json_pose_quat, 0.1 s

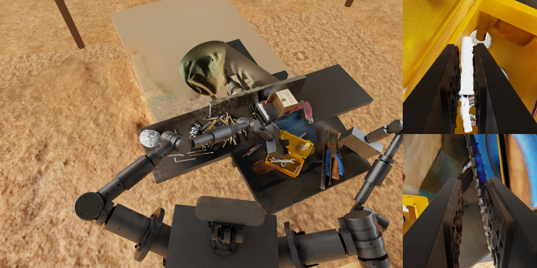R 485 -556 142, 11 24 -96, -39 -88 -27, 12. L 492 -307 86, 5 -64 -76, -100 -10 1, 8. Camera -171 41 1240, 53 6 -85, 11 -99 0
{"right": {"position": [0.485, -0.556, 0.142], "rotation": [0.131, -0.970, 0.204, -0.030], "gripper": 0.012}, "left": {"position": [0.492, -0.307, 0.086], "rotation": [0.235, 0.697, -0.630, 0.250], "gripper": 0.008}}

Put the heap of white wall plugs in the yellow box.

{"right": {"position": [0.486, -0.558, 0.144], "rotation": [0.129, -0.970, 0.205, -0.032]}, "left": {"position": [0.491, -0.307, 0.071], "rotation": [0.239, 0.693, -0.635, 0.244], "gripper": 0.001}}
